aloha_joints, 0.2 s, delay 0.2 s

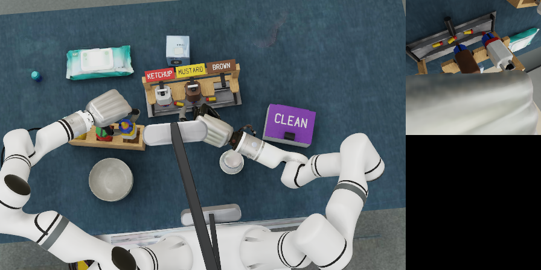R joints 44 -94 10 -89 -103 61 -77, 393 1 198, 61 27 -74, 8 91 40, 66, tips -21 85 131, -32 145 146, -32 81 87, -42 81 67, -56 83 54. L joints -56 -53 5 -78 128 55 -46, 368 207 204, -35 -25 -91, 56 -83 1, 35, tips -3 93 122, 13 128 146, 18 80 84, 35 78 77, 50 82 63. Camera 63 27 1569, 18 -2 -98, -11 -99 0
[-0.986, -0.921, 0.086, -1.362, 2.242, 0.965, -0.804, 0.34, -0.003, 0.093, 0.122, 0.013, 0.128, 0.146, 0.018, 0.080, 0.084, 0.035, 0.078, 0.077, 0.050, 0.082, 0.063, 0.773, -1.638, 0.180, -1.550, -1.790, 1.063, -1.345, 0.64, -0.021, 0.085, 0.131, -0.032, 0.145, 0.146, -0.032, 0.081, 0.087, -0.042, 0.081, 0.067, -0.056, 0.083, 0.054]

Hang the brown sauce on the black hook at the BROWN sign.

[-0.985, -0.917, 0.088, -1.371, 2.242, 0.961, -0.796, 0.00, -0.003, 0.092, 0.123, 0.013, 0.128, 0.146, 0.018, 0.080, 0.084, 0.035, 0.078, 0.077, 0.050, 0.082, 0.063, 0.792, -1.724, 0.187, -1.439, -1.800, 1.008, -1.610, 0.62, -0.021, 0.085, 0.131, -0.032, 0.145, 0.146, -0.032, 0.081, 0.087, -0.042, 0.081, 0.067, -0.056, 0.083, 0.054]
